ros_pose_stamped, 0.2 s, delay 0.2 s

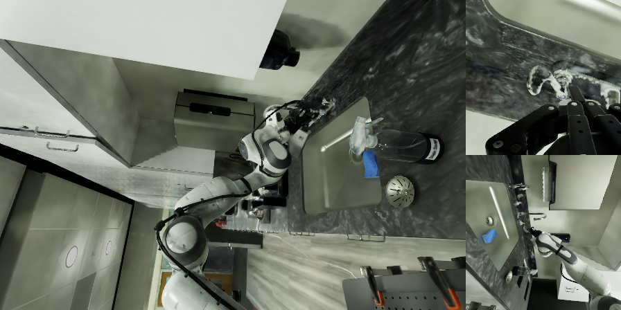R 752 2 123, 54 -8 -84, -8 99 -14, 1. Camera 130 -600 555, 54 83 -14, 2 -18 -98
pose: {position: {x: 0.7522, y: 0.0024, z: 0.1233}, orientation: {x: -0.056, y: 0.956, z: -0.056, w: 0.281}}
gripper: {position: 0.0007}

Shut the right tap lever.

pose: {position: {x: 0.7731, y: -0.0217, z: 0.0866}, orientation: {x: -0.060, y: 0.953, z: -0.061, w: 0.292}}
gripper: {position: 0.0001}
